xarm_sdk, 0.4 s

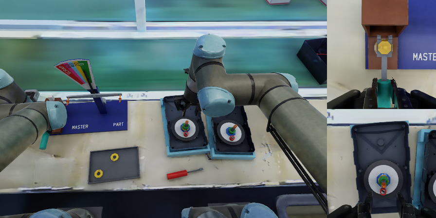R 376 -133 176, 0 0 -100, -1 -100 0, 43. L 353 436 75, -1 -1 -100, 6 -100 0, 23. Camera 4 1 799, 53 -5 -85, -3 -100 4
right.set_servo_cartesian([375.6, -133.1, 175.9, -180.0, -0.2, -0.8])
right.set_gripper_position(413)
left.set_servo_cartesian([353.0, 436.2, 75.1, 179.7, 0.6, 3.4])
left.set_gripper_position(221)

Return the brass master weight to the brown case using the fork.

right.set_servo_cartesian([375.5, -133.1, 175.8, -180.0, -0.2, -0.8])
right.set_gripper_position(412)
left.set_servo_cartesian([352.7, 436.8, 63.0, 180.3, 0.0, 3.4])
left.set_gripper_position(1)
